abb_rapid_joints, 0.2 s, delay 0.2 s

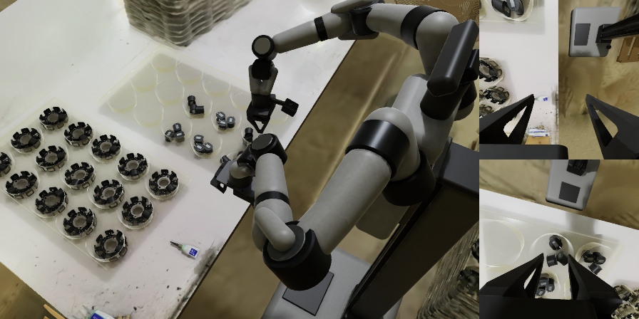R joints -56 34 -66 -77 -55 -64 -46, 400 -119 77, -13 10 -99, -19 97 12, 43. L joints -55 74 -74 -141 -5 57 -57, 312 182 160, 2 0 -100, -100 0 -2, 89. Camera 42 666 1110, 28 -50 -82, -87 -49 0
T_ROB_R: MoveAbsJ [-56.1,34.2,-66.3,-77.0,-54.9,-64.2,-45.8], vmax, fine, tool0;
T_ROB_R: g_MoveTo 42.9;
T_ROB_L: MoveAbsJ [-55.2,73.8,-74.0,-141.3,-5.5,57.0,-57.0], vmax, fine, tool0;
T_ROB_L: g_MoveTo 89.1;

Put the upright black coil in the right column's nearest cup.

T_ROB_R: MoveAbsJ [-50.8,32.6,-63.3,-74.8,-63.7,-65.2,-40.5], vmax, fine, tool0;
T_ROB_R: g_MoveTo 43.2;
